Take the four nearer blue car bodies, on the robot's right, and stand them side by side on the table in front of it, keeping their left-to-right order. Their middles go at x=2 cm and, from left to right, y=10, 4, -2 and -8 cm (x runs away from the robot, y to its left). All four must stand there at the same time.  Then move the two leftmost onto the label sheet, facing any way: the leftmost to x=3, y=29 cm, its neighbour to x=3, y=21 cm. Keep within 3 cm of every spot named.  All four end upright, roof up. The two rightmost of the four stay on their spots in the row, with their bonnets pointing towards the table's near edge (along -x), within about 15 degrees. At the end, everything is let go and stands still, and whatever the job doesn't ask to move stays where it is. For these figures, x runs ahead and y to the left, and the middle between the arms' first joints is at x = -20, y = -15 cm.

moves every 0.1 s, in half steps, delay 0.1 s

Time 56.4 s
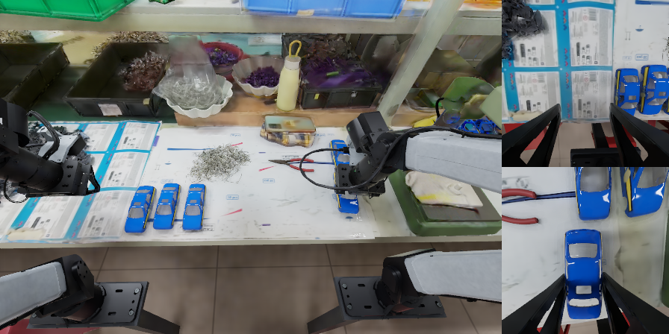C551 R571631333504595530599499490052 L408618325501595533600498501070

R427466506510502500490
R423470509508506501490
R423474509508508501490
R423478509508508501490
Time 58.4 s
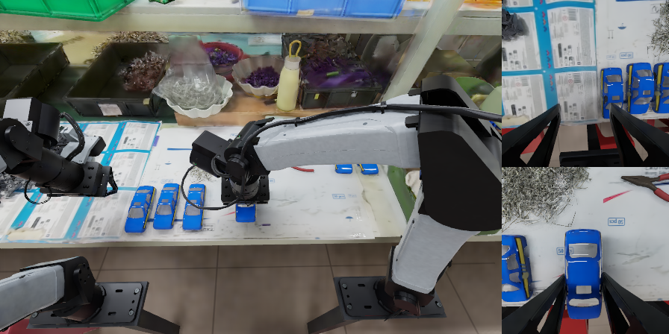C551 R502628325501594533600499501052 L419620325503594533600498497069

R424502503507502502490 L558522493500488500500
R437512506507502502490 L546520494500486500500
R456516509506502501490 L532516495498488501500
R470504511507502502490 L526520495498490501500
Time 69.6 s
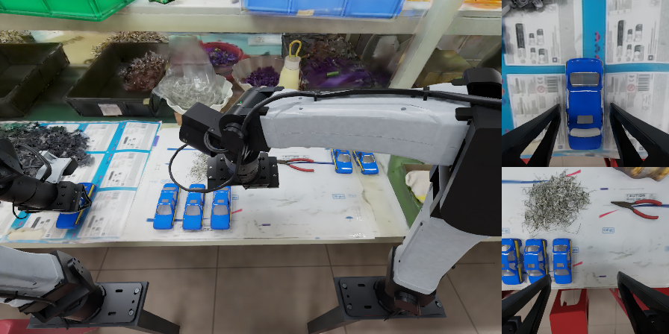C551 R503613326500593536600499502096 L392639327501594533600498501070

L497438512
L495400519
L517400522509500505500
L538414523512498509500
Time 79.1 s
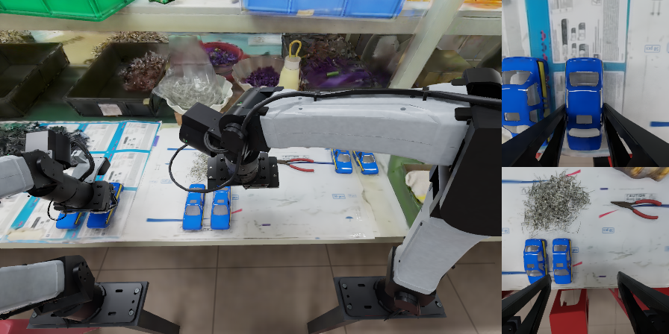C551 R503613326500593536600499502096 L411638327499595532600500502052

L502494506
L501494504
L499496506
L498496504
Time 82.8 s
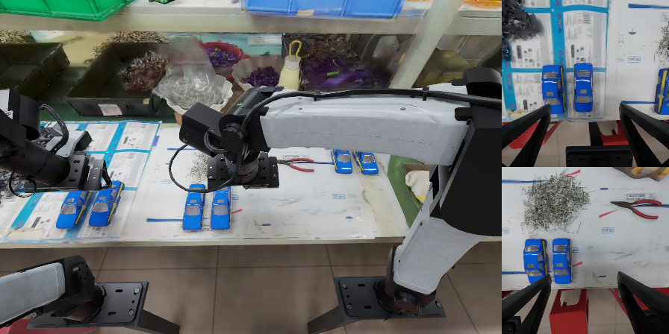C551 R503613326500593536600499502096 L411616326501595532600498502097

L500490500
L500488500
L500488500
L498490501
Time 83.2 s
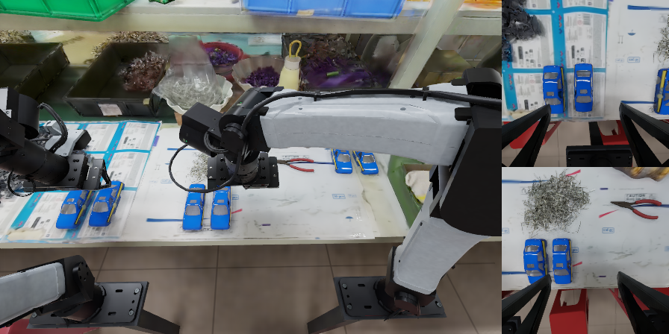C551 R503613326500593536600499502096 L411615326501595532600498502098

L498492501
L500496500
hold
hold
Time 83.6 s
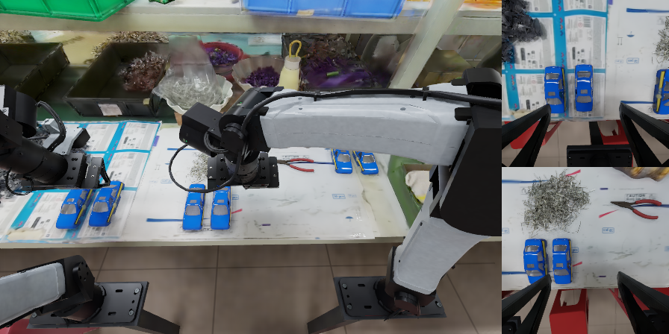C551 R503613326500593536600499502096 L411614326501595532600499502098

hold
hold
hold
hold
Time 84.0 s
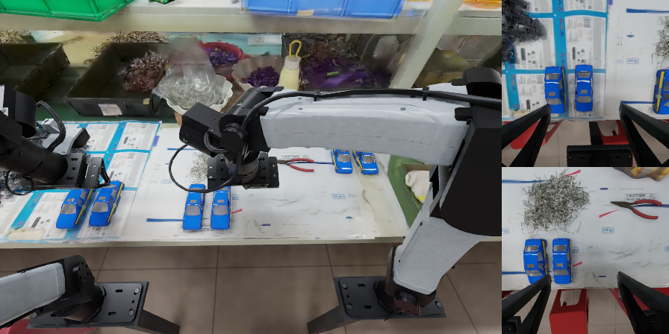C551 R503613326500593536600499502096 L411614326501595533600499502098

hold
hold
hold
hold
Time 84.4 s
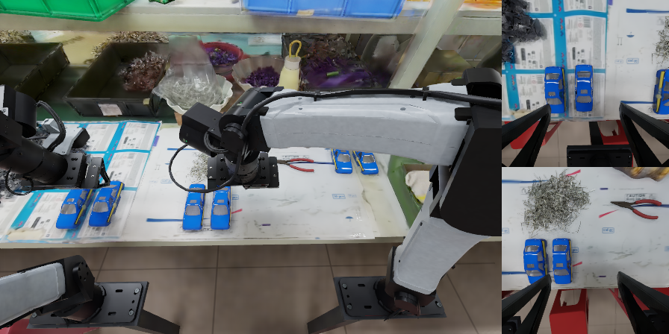C551 R503613326500593536600499502096 L411614326501595533600499502098

hold
hold
hold
hold
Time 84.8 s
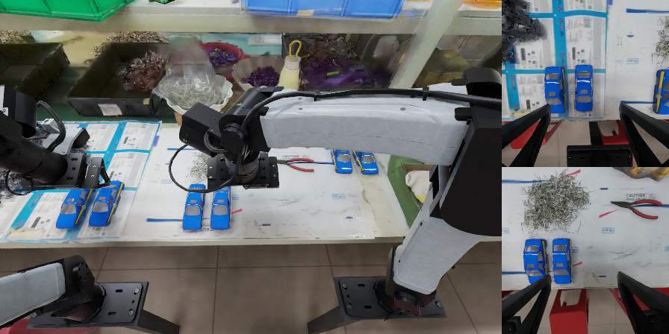C551 R503613326500593536600499502096 L411614326501595533600499502098

done
